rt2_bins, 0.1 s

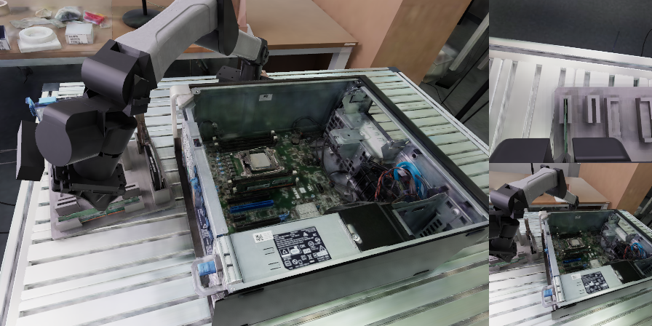R 561 -112 43, 34 -36 -87, -74 -67 0, 0. Camera 799 167 512, -68 -12 -72, -29 95 12

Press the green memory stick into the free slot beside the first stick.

0 128 128 128 128 128 128 255
